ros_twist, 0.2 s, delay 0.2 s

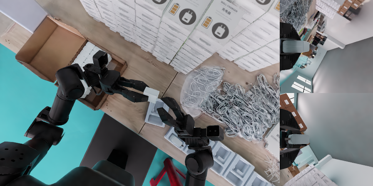R 334 -59 251, 25 87 43, 87 0 -50, 45. L 341 14 263, 8 -98 16, -86 1 50, 28. Camera 294 19 707, 9 4 -99, 42 -91 0

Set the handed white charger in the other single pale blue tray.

right_twist: {linear: {x: 0.000, y: 0.000, z: 0.000}, angular: {x: 0.00, y: 0.00, z: 0.00}}
right_gripper: {position: 0.046}
left_twist: {linear: {x: -0.001, y: 0.001, z: 0.001}, angular: {x: 0.00, y: 0.00, z: 0.00}}
left_gripper: {position: 0.000}
